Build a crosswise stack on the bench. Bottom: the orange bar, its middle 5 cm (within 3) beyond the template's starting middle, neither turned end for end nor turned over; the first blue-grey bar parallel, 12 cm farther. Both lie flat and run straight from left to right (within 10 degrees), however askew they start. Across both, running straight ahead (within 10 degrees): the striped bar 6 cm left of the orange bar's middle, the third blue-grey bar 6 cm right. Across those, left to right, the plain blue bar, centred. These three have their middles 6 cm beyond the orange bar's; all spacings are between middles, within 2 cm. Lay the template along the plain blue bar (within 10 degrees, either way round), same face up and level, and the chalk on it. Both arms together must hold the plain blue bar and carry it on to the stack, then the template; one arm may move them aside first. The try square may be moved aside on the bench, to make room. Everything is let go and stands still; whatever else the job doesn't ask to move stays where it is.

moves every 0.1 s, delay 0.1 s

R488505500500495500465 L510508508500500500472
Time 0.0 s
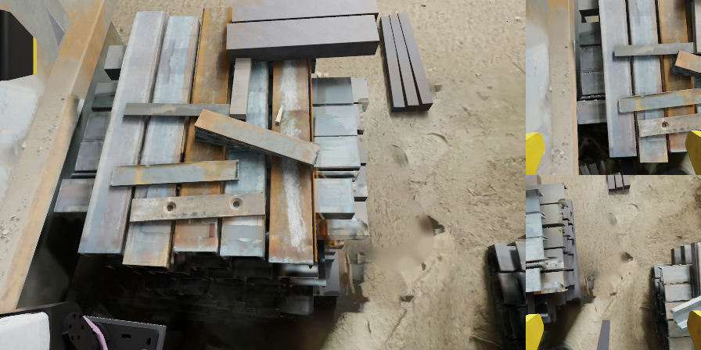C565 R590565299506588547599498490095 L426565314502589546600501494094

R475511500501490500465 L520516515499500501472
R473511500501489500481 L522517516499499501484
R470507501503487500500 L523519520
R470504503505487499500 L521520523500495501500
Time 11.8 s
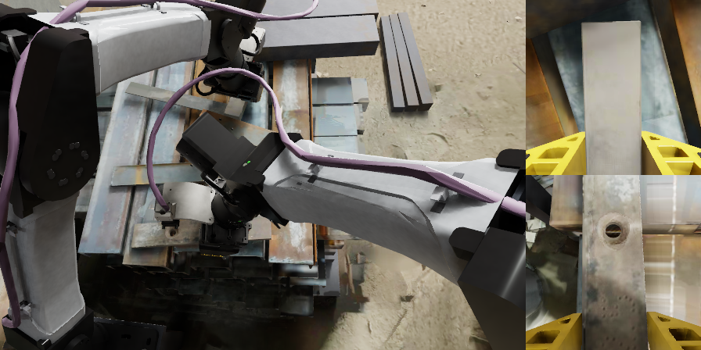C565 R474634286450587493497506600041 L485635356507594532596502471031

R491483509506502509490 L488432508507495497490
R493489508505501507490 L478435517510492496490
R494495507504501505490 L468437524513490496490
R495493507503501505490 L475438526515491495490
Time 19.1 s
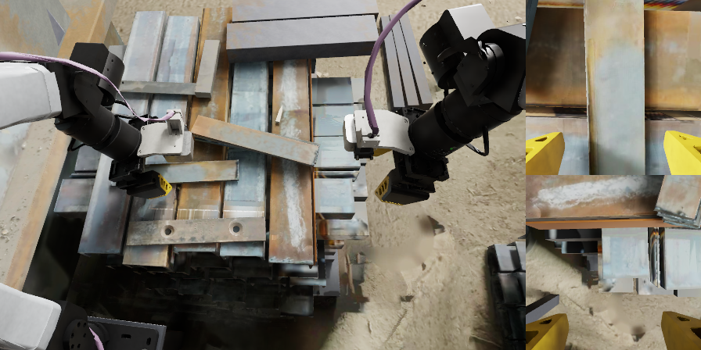C565 R539617303459591498502503600061 L455635314538592500504499400066

R499491500 L505502500501500496500
R499491500 L505499500501500496500
R499491500 L504497500501500497500
R499492500 L504497499
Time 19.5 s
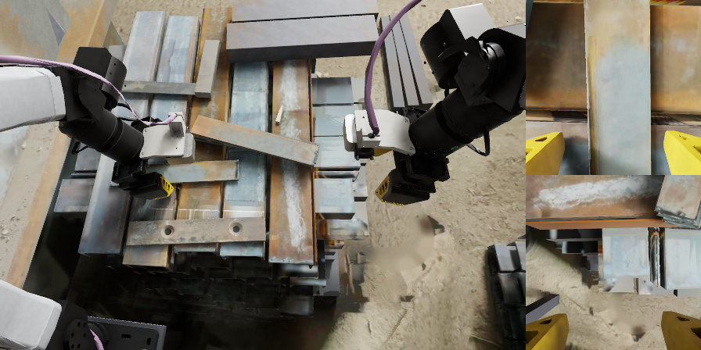C565 R539617303459591498502503600061 L455636315539592501504500400066

R499495501 L504497498
R499498500 L504497498
L504497497
L504497497
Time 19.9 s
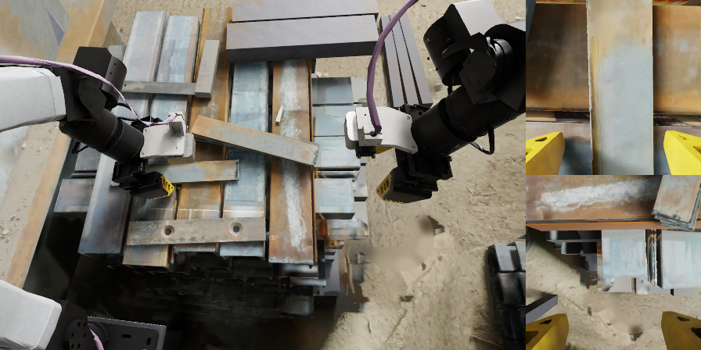C565 R539615303459591499502502600061 L455636315539592501503500400066

L504497497
L504497497
L504497497
L503497497
L503497497
L502497497
L502497498
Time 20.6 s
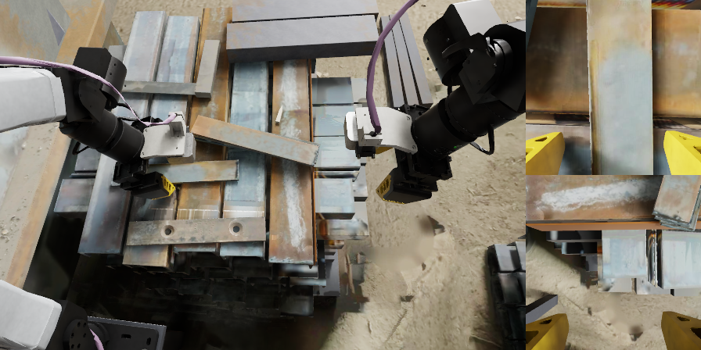C565 R539615303459591499502502600061 L455636315540592502503500400066

L501497498
L501497498499500499460
L501497498499500499460
L501497498499500499460
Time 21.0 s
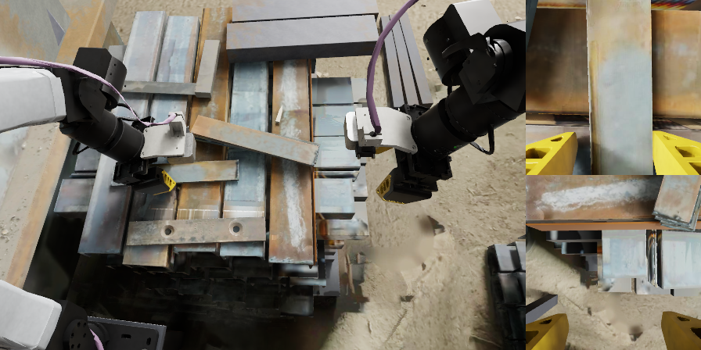C565 R539615303459591499502502600061 L455636315540591502503500400044

L501497498499500499463
L501497498499500499463
L501497498499500499463
L500482499500500500490
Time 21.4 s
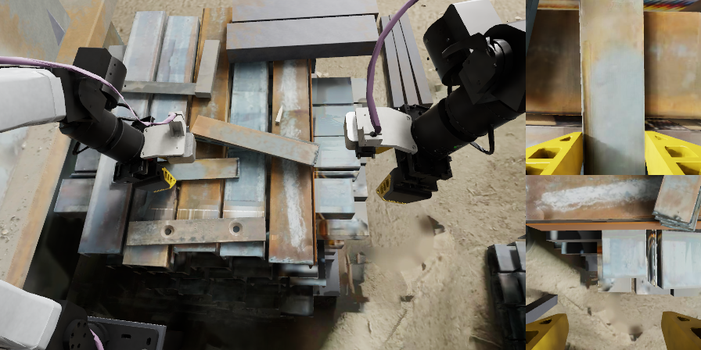C565 R539615303459591499502502600061 L456636315541591502503500400039

L498468500500500502490
L498461502501492502490
L499457508504485501490
L498460509505478501490
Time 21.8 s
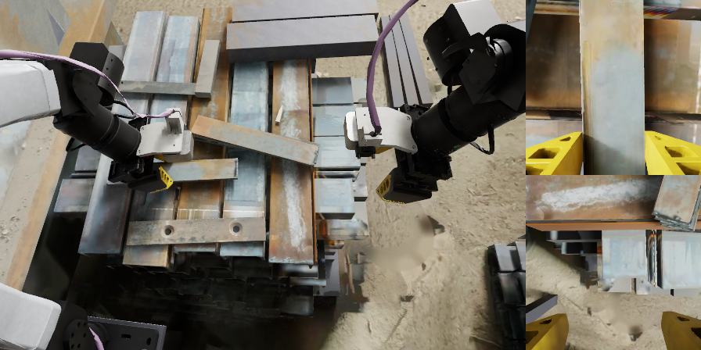C565 R539615303459591499502502600061 L455632313540592499506497400039

L497464508503475501490
L493469507502473501490
L490471506502472501490
L485475505502472501490
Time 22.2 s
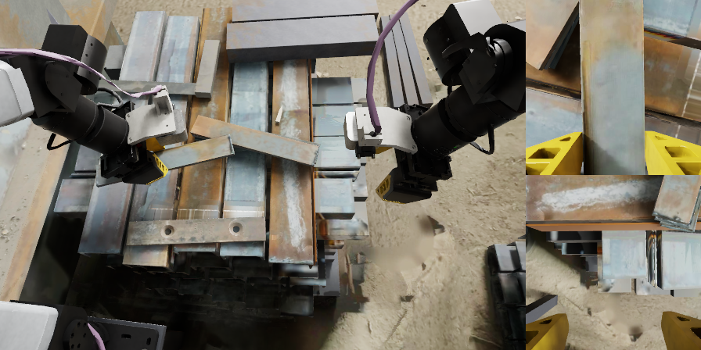C565 R539615303458591499501502600061 L454623314539592509527498404039

L482479504502471501490
L478484504502471501490
L476487505503471502490
L475489507504471502490
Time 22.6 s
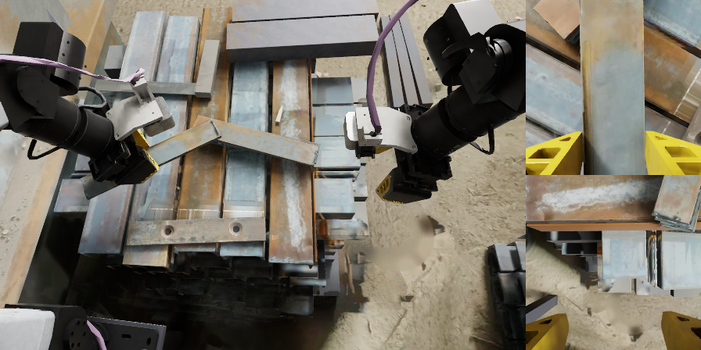C565 R539615303458591499501502600061 L450620313535592516551496414039

L475489508505471502490
L474488511507471502490
L474488513508472502490
L473487514508472502490
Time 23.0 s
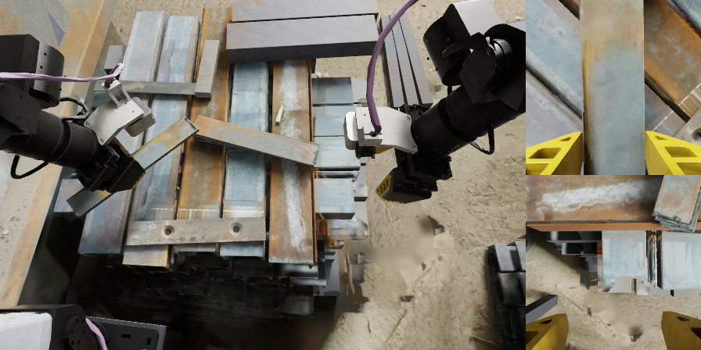C565 R539615303458591499501502600061 L443620310529593521571494430039

L473487515508472503490
L473489514509471503490
L473490514509471503490
L474494514509470504490
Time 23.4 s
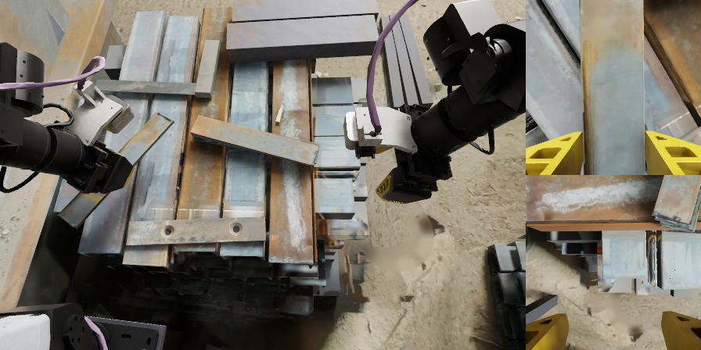C565 R539615303458591499501502600061 L437621309522594527587494450039

L474497516509470505490
L478501517509469506490
L480503518510468506490
L483503520511468506490
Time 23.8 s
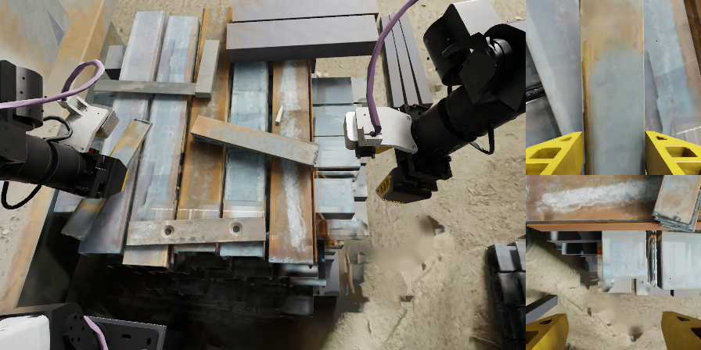C565 R539615303458591499501502600061 L432625307512595529597496475039

L486502521513468506490
L488503523513476505490
L489504524513483504490
L490501524512490504490
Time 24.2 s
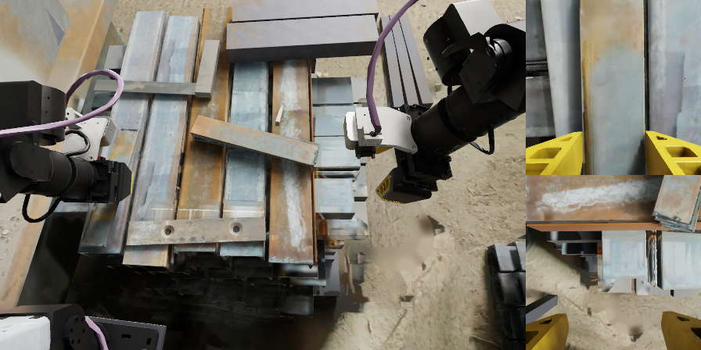C565 R539615303458591499501502600061 L431632306502595531600498499039

L491500523512494504490
L493498522511497503490
L493499519510498503490
L494500517508498503490
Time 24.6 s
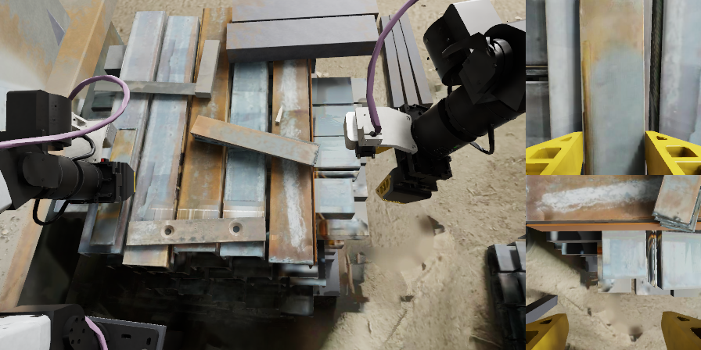C565 R539615303458591499501502600061 L430635308501594534600498501039

L495499514507499503490
L494501511505498503490
L494502508504498503490
L494503507503498503490
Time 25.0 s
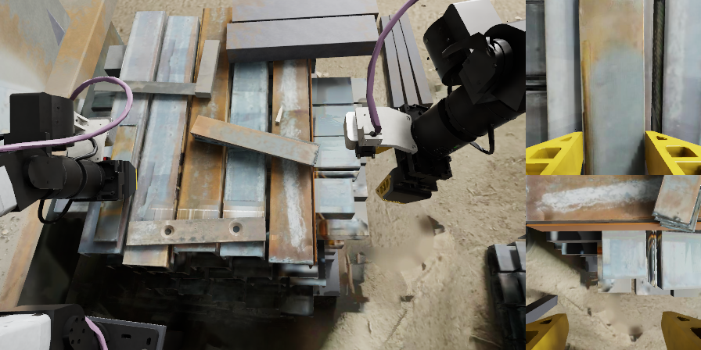C565 R539615303458591499501502600061 L430636310501593537600499501039

L494502505503498503490
L494501504502498503490
L494501503502498503490
L494501504502498503490
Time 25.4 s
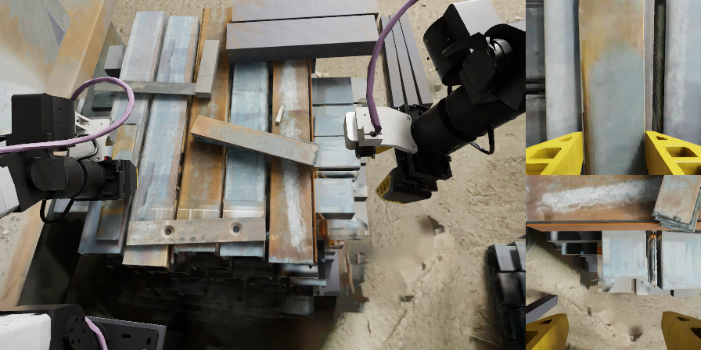C565 R539615303458591499501502600061 L430636311501592538600499501039

L494501504502498503490
L494501503502498503490
L494501504502498503490
L494501504502498503490
L497493502501499501515
L500485500500500500515
L500471500500502500514
L498458503501504501500
L499451509504511502532
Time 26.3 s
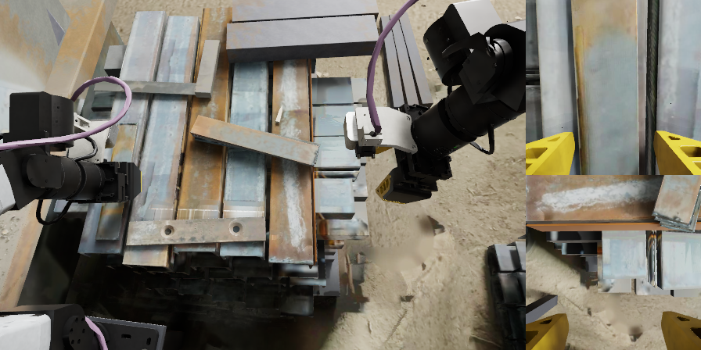C565 R539615303458591499501502600061 L431634309503594534600497500053

L501453509505518502531
L509464506503523502517
L516471505502525503500
L523477508503527502500
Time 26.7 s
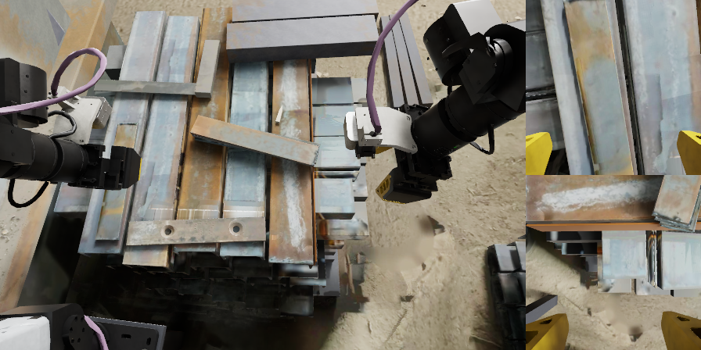C565 R539615303458591499501502600061 L433623311509593535599496484083

L528483511504527502500
L530488513504527502500
L530490514505527502500
L530488517506526501500
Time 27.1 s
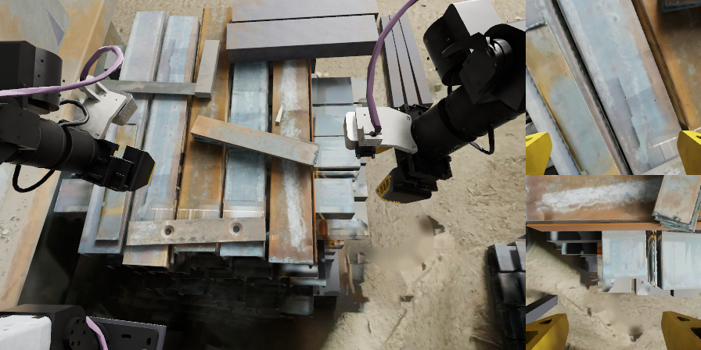C565 R539615303458591499501502600061 L441620312519594530591495459084

L530487518507526501500
L531487518507526501500
L531488518506526500500
L531488517506526500500
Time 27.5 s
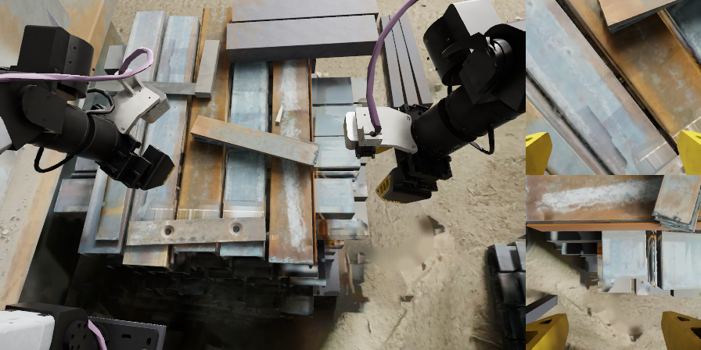C565 R539615303458591499501502600061 L451620314526593525577495436084

L531489517506526500500
L532489515506527500500
L532489515506527499500
L532489515506527499500
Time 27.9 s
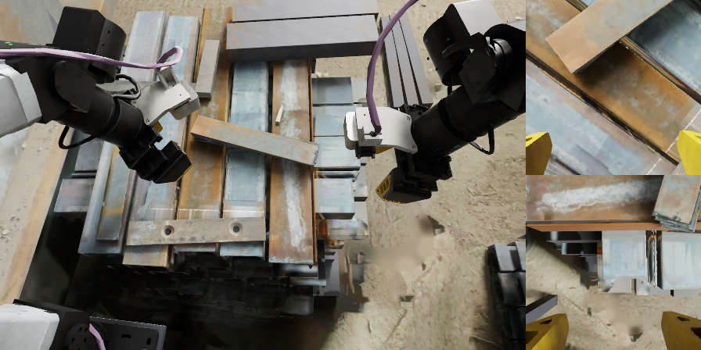C565 R539615303458591499501502600061 L460619318532593517558495418084

L532490514505527499500
L533490513505527499500
L533491513505527499500
L533491512504527498500
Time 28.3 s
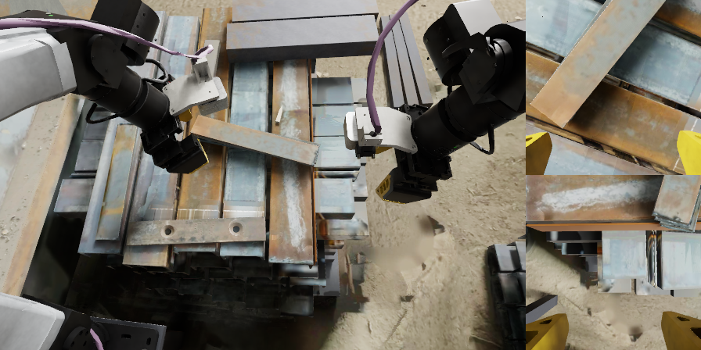C565 R539615303458591499501502600061 L470618321537592510534496406084

L533491511504527498500
L534492509504527498500
L535492507503528499500
L535495505503528499500
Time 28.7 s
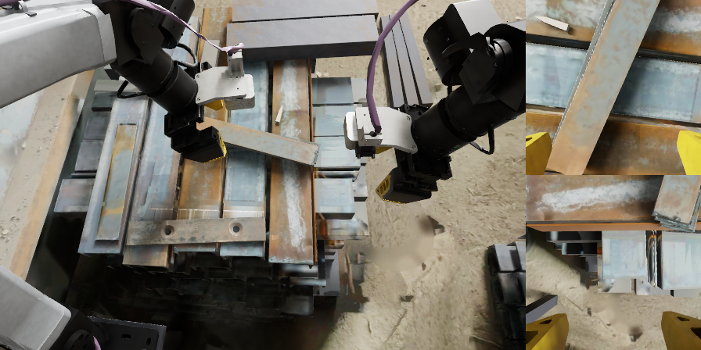C565 R539615303458591499501502600061 L481618325540592501508497400084

L534498505502529499500
L527508501502528499500
L521514500501527499500
L513512498501521499500
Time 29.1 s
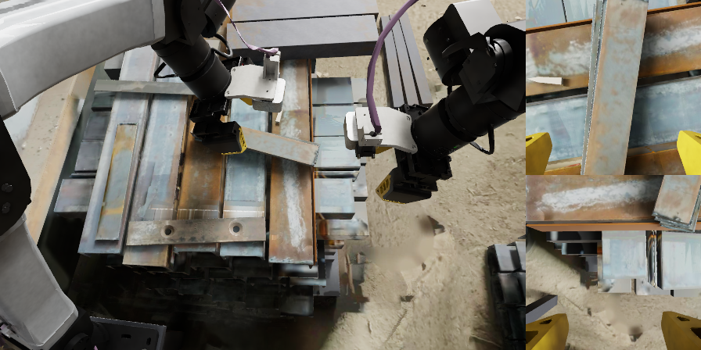C565 R539615303458591499501502600061 L491620327539592491481498402084

L507511501501513499500
L504508502502507498500
L503508504503503498500
L503509504502502498500
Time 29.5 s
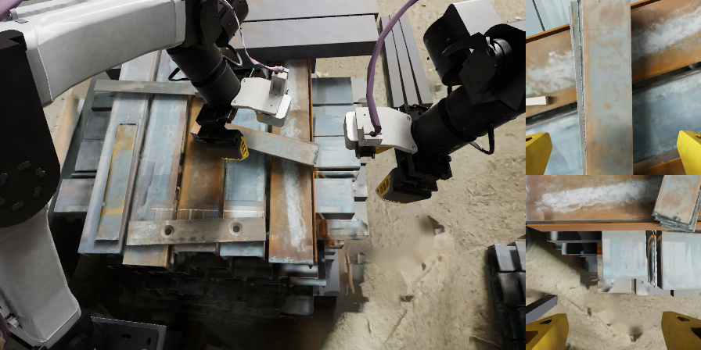C565 R539615303458591499501502600061 L492624326538591485468497405084

L501510504
L501509505
L501510505502500499500
L501511505
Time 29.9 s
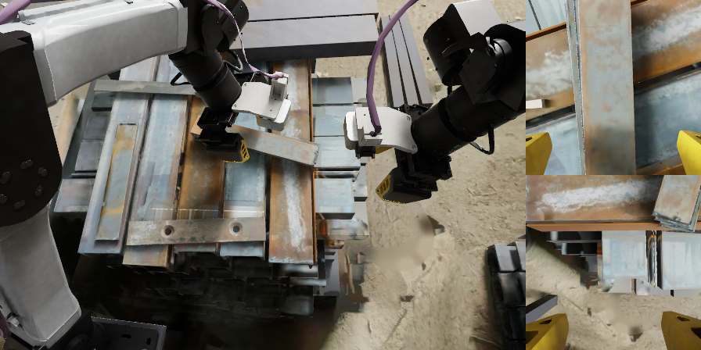C565 R539615303458591499501502600061 L492626326538591485467498406084

L500511506
L500508506
L500506506
L500504505
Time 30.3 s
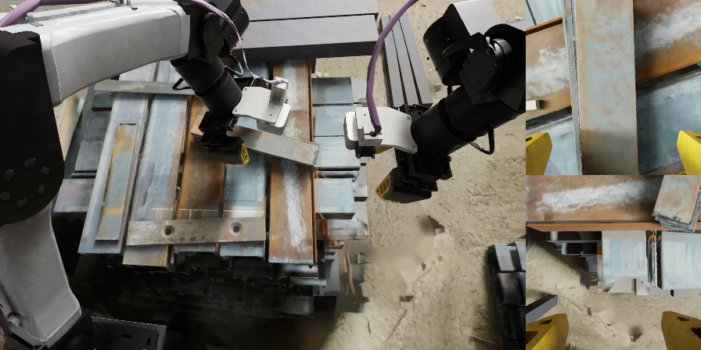C565 R539615303458591499501502600061 L492629326538591485467498406084

L500503505
L500503504
L500503504
L500503504
L500503504
L500503504
L500503504
L500502503
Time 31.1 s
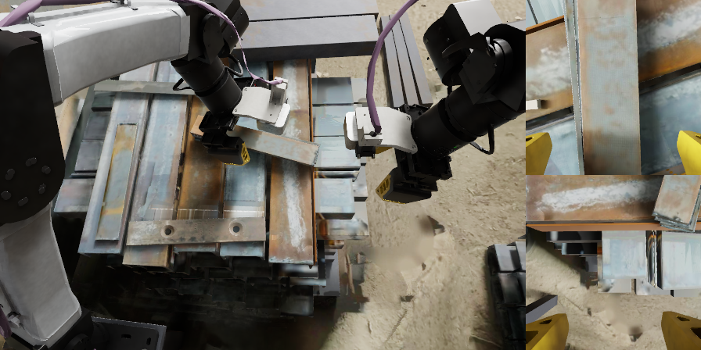C565 R539615303458591499501502600061 L492629327538591486467499405084

L500500503
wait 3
L500500501
L500501501
hold
hold
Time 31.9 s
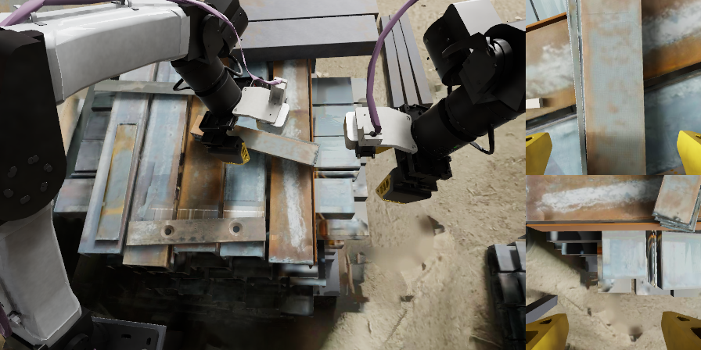C565 R539615303458591499501502600061 L492630327539591486467500405084

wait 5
L500502499
L500503500
L500503500
hold
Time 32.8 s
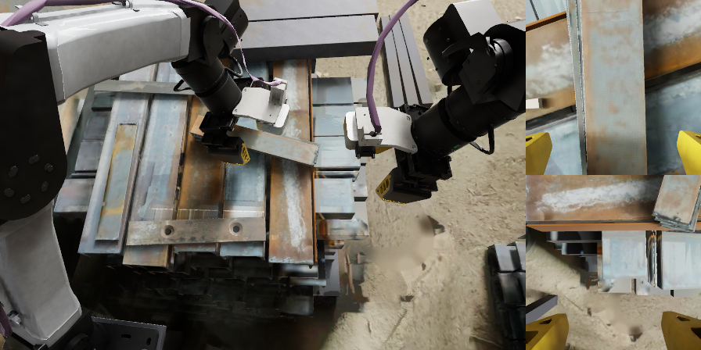C565 R539615303458591499501502600061 L492631327539591486467500405084

hold
hold
hold
L500499500500499500460
L500499500500499500460
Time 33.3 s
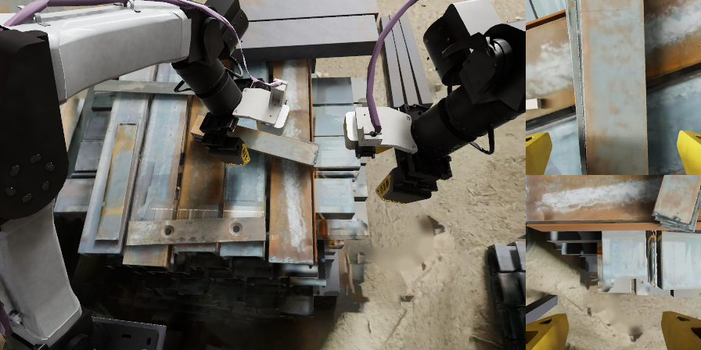C565 R539615303458591499501502600061 L492631327539591486467500405075

L500499500500499500460
L500499500500499500460
L500499500500500500462
L500499500500500500462
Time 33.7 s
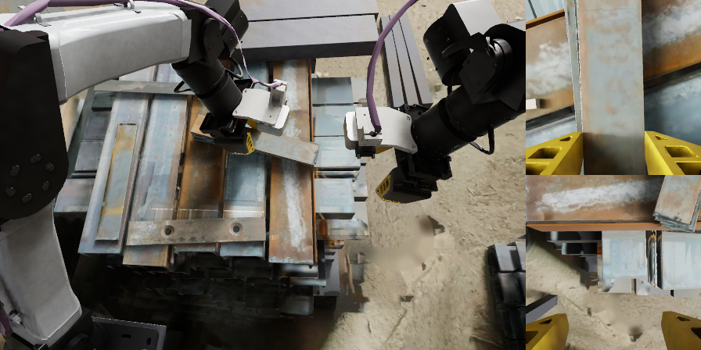C565 R539615303458591499501502600061 L492631327538591486467499405039

L500499500500500500462
L500483500
L500468500
L489458493500495500490
L478450487501490499490
L467457480502486499490
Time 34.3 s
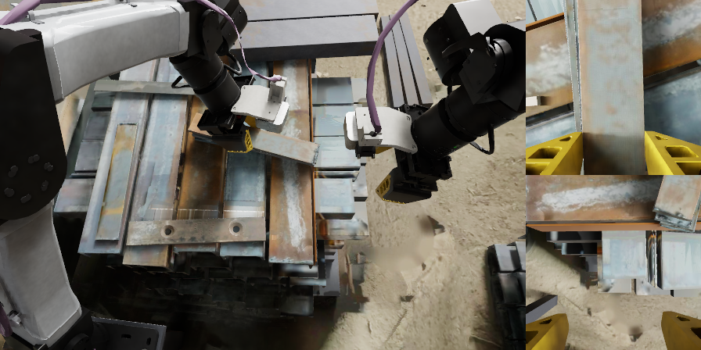C565 R539615303458591499501502600061 L491628326538591485469497405039

L461465476503484500490
L465476478503485500490
L467487481503485501490
L467493485505485501490
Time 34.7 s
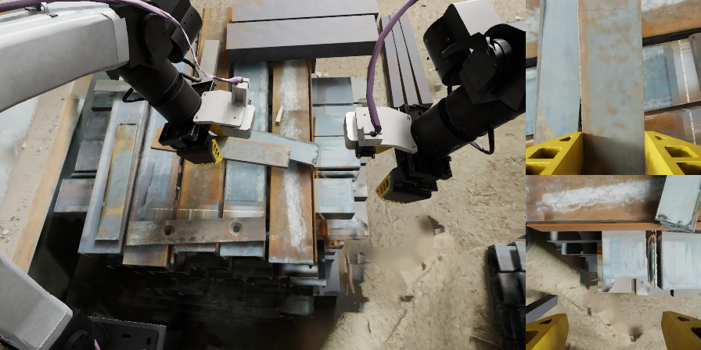C565 R539615303458591499501502600061 L478621317539591488483495402039

L470493489506486501490
L478504496507486501490
L487512504508486501490
L494513507507489501490
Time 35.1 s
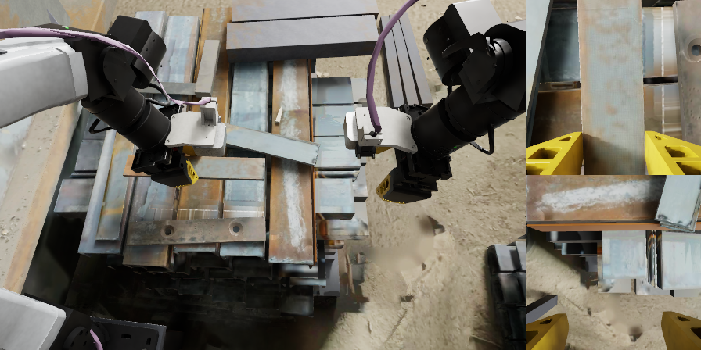C565 R539615303458591499501502600061 L469625310538592492496493400039

L499510511508493500490
L503505516510496498490
L505506514509499497490
L505507511507500497490
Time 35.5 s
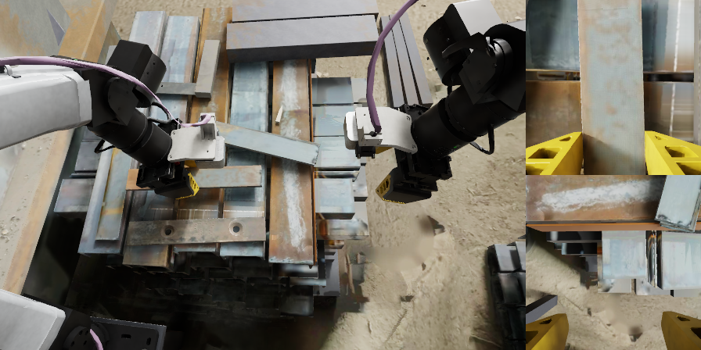C565 R539615303458591499501502600061 L467632309538592497502496400039

L505506509505501497490
L506505508504501497490
L504503506503501497490
L503502505503501498490
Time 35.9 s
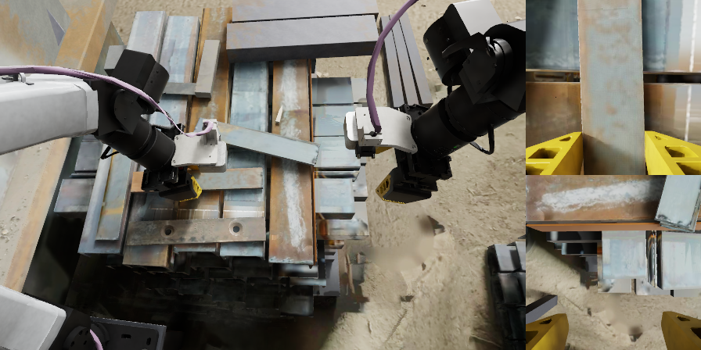C565 R539615303458591499501502600061 L468635310539592498502497400039

L501503503
L500505501501500501490
L499505500
L498504500
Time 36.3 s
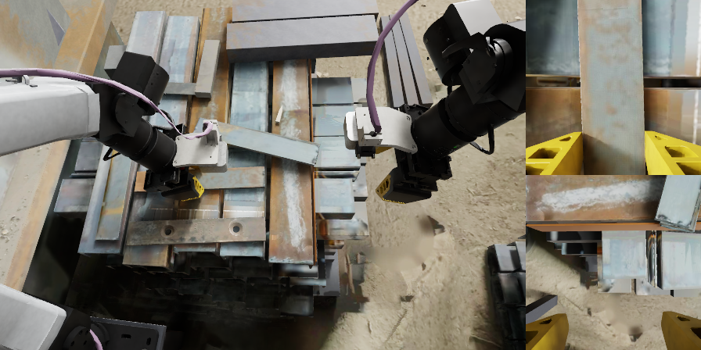C565 R539615303458591499501502600061 L469636311541591499501498400039

L498504500
L498504500
L498504500
L498504500
L498504500
L497504500
L497504500
L498496500500500501515
L500489500500500500515
L500474501500501500514
L501459501501502500500
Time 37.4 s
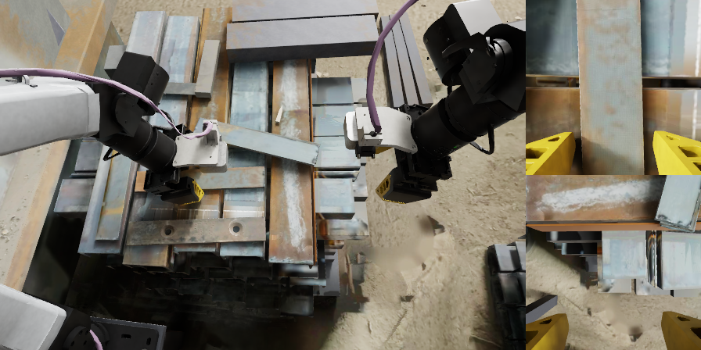C565 R539615303458591499501502600061 L468636310541591498501497400052

L510447509502507499532
L519441514504511499531
L529454518503514499517
L534472514500515500500
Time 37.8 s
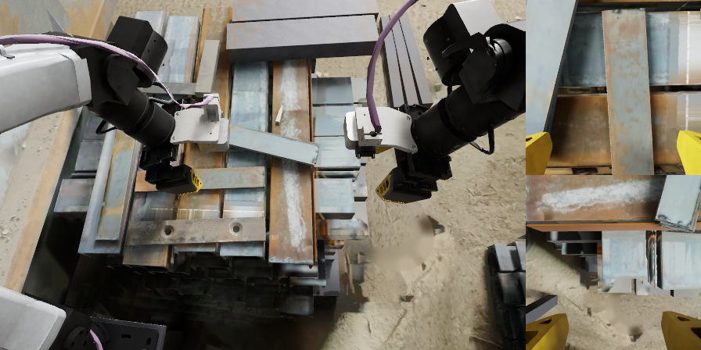C565 R539615303458591499501502600061 L472623316541591499496501400083

L532489510497513501500
L532494510496513501500
L534490515499513500500
L532487516501512499500
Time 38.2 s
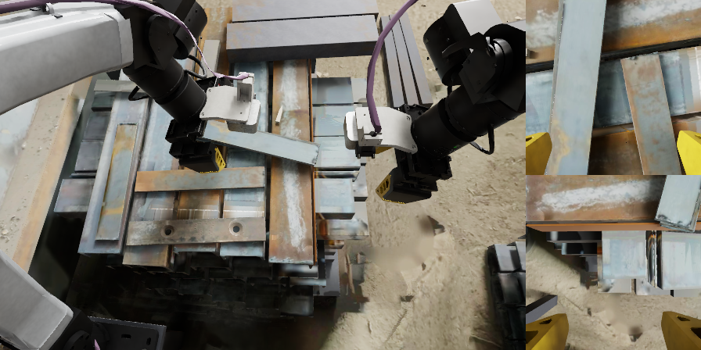C565 R539615303458591499501502600061 L483621322540591492483499402084

L527498511501512499500
L520507505500511499500
L515511502499510500500
L510511502500507499500
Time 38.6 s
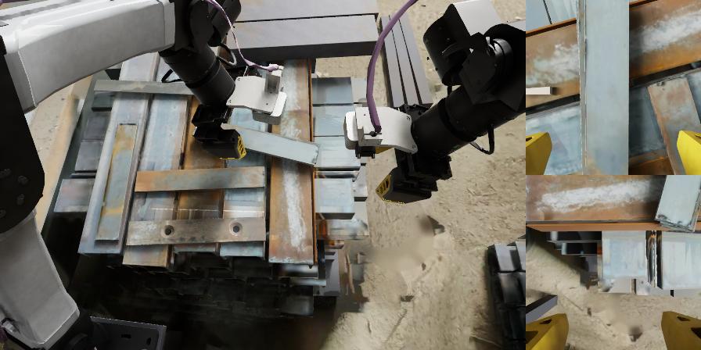C565 R539615303458591499501502600061 L491624326538592487472499404084

L507506503501504498500
L504503504503502497500
L504501503502502497500
L502503502
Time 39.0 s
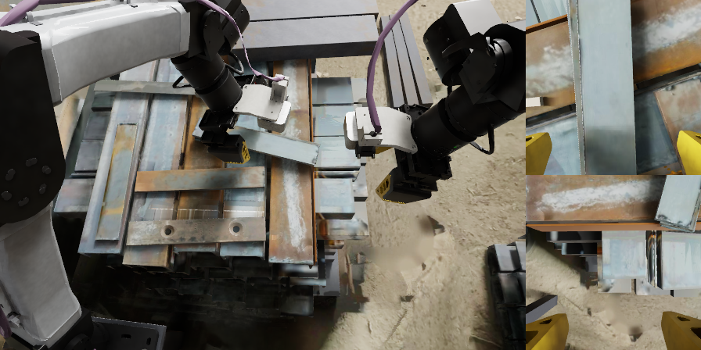C565 R539615303458591499501502600061 L492629327537592486469498405084

L501503503501501498500
L501504502
L500504501
L500504502501500498500
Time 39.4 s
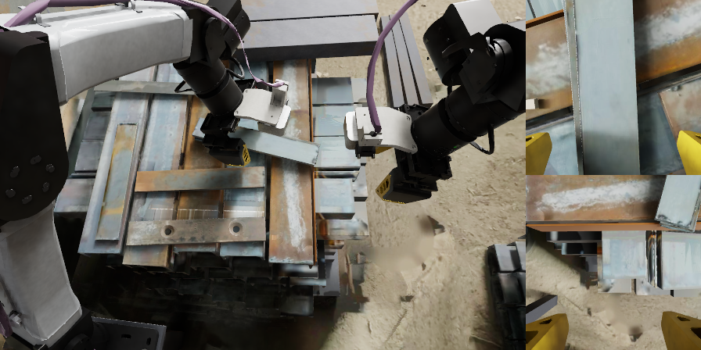C565 R539615303458591499501502600061 L492631327537592486468498405084

L500502502
L500499502
L501497503
L501496502
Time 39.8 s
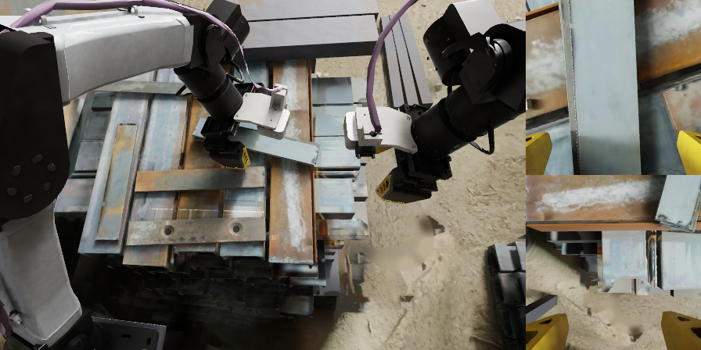C565 R539615303458591499501502600061 L492633327538592487468499405084

L501496502
L500496501
L500496501
L500496501
L500496501
L500496501
L500496501
L501496501
L501496500
L501496500
L501496500
L501496500
L501496500
L501496500
L501496500
L502496500
L502496500
L501496500
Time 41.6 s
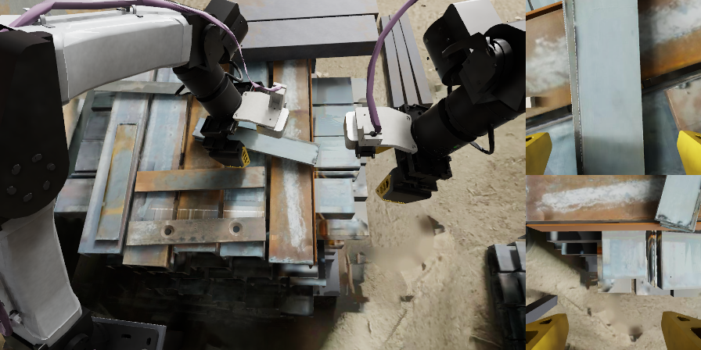C565 R539615303458591499501502600061 L492633327538591487468500405084

L501496500
L501496500
L501496500
L501497500
L501497501
L501497501
L501497501
L501497501500500500460
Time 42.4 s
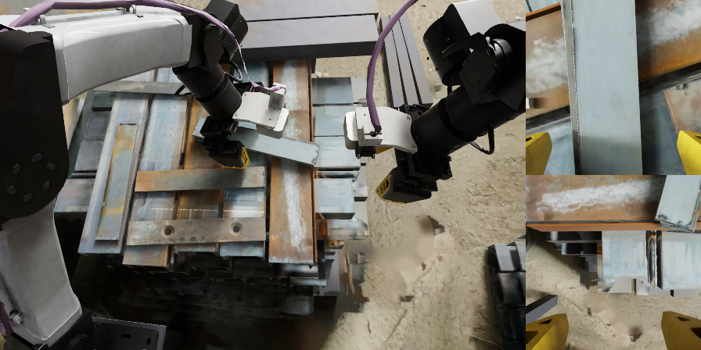C565 R539615303458591499501502600061 L492633327539591486468499405084

L501497501500500500460
L501497502500500500460
L501498501500500500460
L501499501500500500462
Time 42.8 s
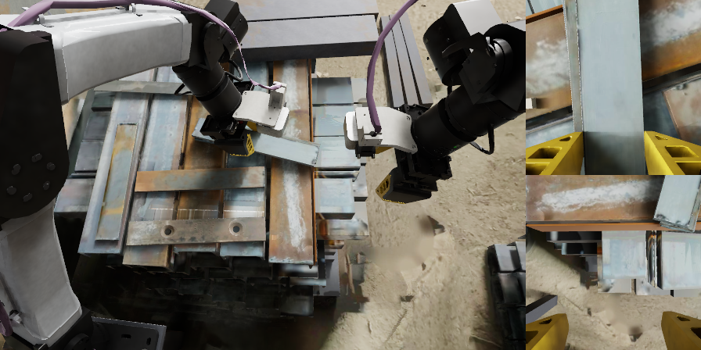C565 R539615303458591499501502600061 L492632327539591486468499405039

L501499501500500500462
L501499501500500500462
L500480500
L499462500500499500490
L488459494501494500490
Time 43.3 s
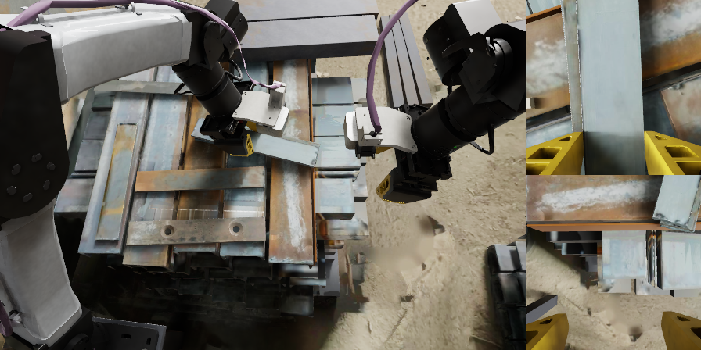C565 R539615303458591499501502600061 L492631327538591485468498405039

L476462487502489500490
L465466479502485501490
L461474476502483501490
L462482479503483502490
